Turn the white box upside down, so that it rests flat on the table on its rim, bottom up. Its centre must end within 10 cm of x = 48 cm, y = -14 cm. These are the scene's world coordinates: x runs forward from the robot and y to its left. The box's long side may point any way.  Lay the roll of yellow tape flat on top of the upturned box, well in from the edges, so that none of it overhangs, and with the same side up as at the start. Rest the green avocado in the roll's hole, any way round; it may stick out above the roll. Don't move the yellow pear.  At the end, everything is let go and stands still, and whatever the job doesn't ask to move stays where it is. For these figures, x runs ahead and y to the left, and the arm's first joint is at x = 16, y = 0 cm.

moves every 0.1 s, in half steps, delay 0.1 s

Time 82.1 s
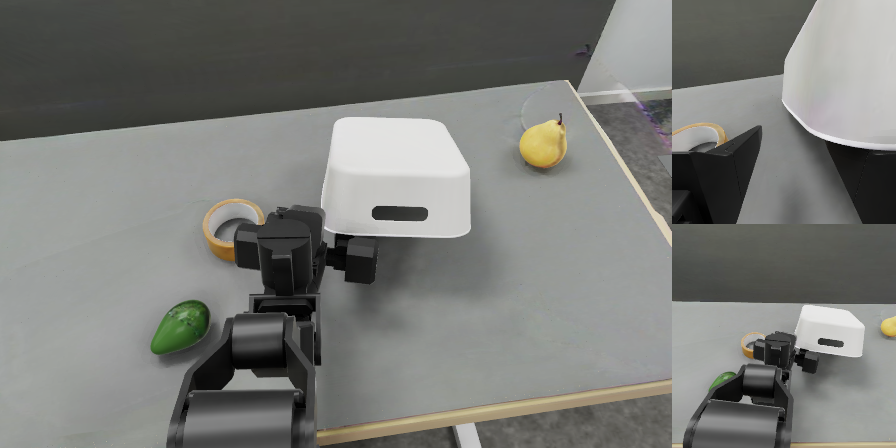C552 R491656369514533593599500485057

R498544484488502501500
R497540488492500501500
R497534492494500501500
R499530494
R499530496500500500500
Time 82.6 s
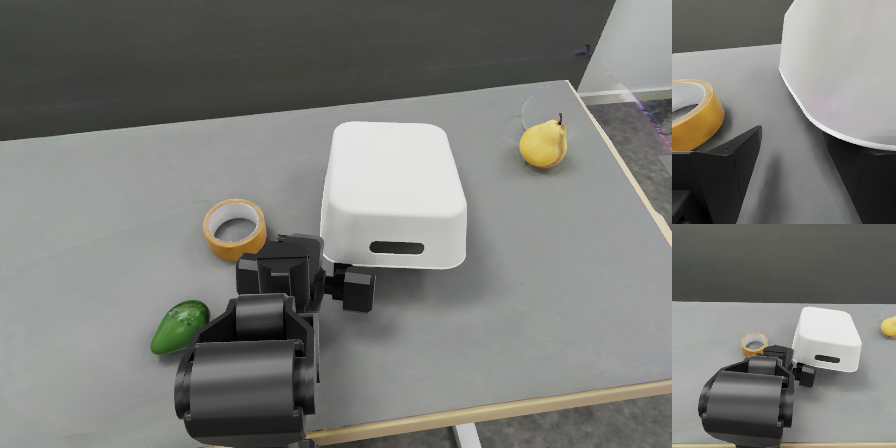C552 R490669363515544589599498484057

R497526492
R498522486
R497514477
R495504473
R492498463492502503500
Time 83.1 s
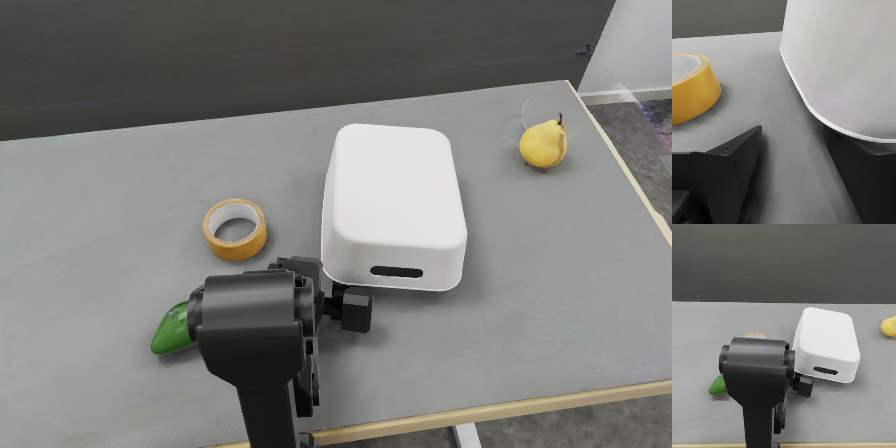C552 R490675359515543589599498484057

R493496457481502504500
R491496457475500505500
R491492457473500505500
R495494473484500502500
R499496492
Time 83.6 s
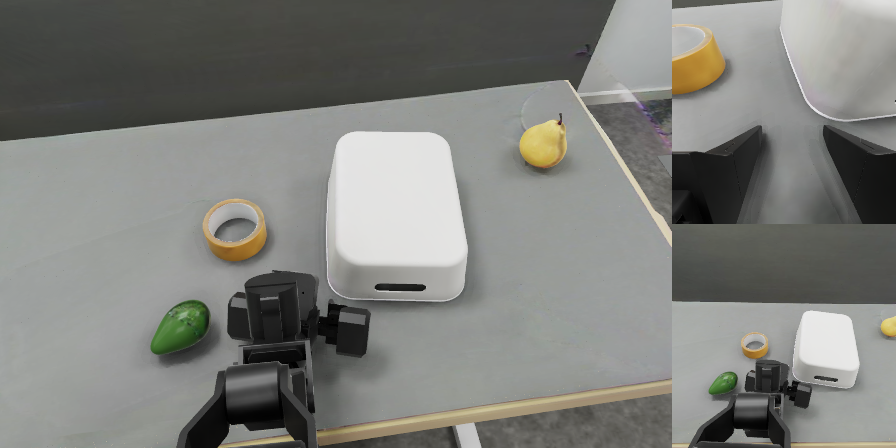C552 R488675348515559579599498483057

R500496504
R499492506
R499492506
R499492506
R499492506
R500494504
R498494504
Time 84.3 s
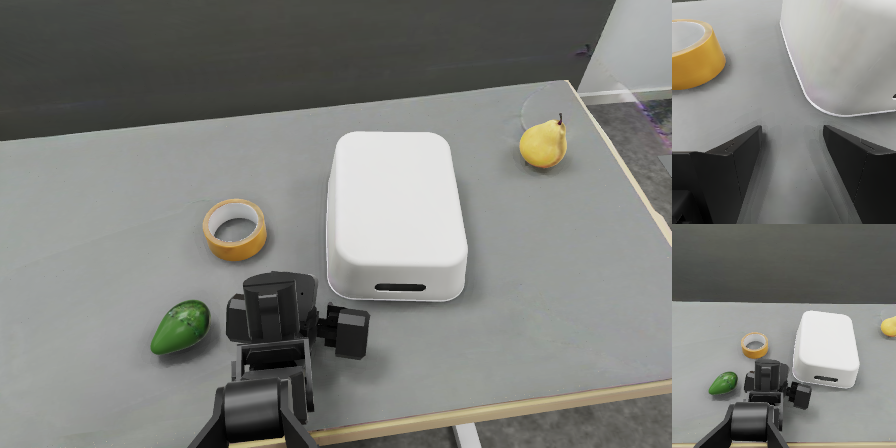C552 R488675347514560579599498483057

R500498502
hold
hold
hold
hold
